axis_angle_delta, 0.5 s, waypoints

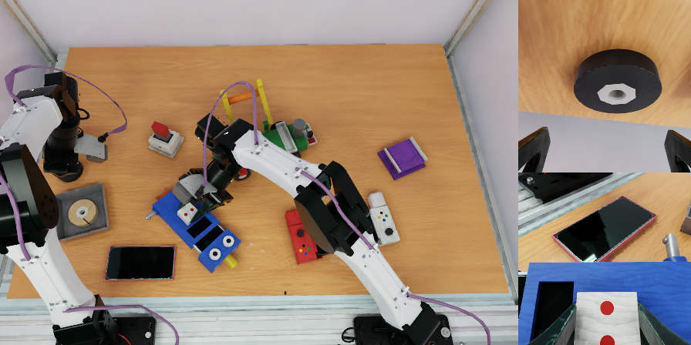R 250 147 66, -60 63 -50, 70 71 6, 36. L 389 467 53, -7 46 -89, -99 -17 -1, 78. Camera 0 -3 863, 40 -1 -92, -1 -100 1

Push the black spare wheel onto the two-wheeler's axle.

right rotation: -0.29 0.56 -0.78 0.1; gripper: 2.1
left position: -0.8 0.0 -2.9; rotation: -0.23 0.95 -0.19 0.7; gripper: 7.8
